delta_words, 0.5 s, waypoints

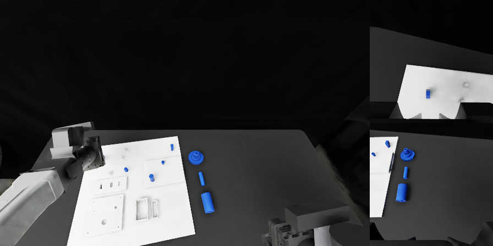R 218 456 41, -12 72 68, 99 1 17, 49. L -305 548 282, -19 72 67, 96 -1 29, 28. Camera 621, 1 76 65, 100 -2 0

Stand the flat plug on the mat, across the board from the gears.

R right 0 close 1 L left 16 down 38 away 36 tipleft 1 close 1
